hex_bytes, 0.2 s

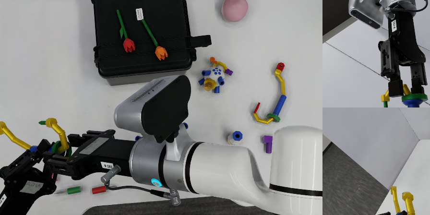R -134 568 95, -83 54 18, 52 59 62, 45. L -168 596 98, 55 -28 79, 56 82 -10, 14. Camera 977, 0 96 27, 100 0 0

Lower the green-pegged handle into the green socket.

8047FA7868027FA8053F2800800800800800800FFF
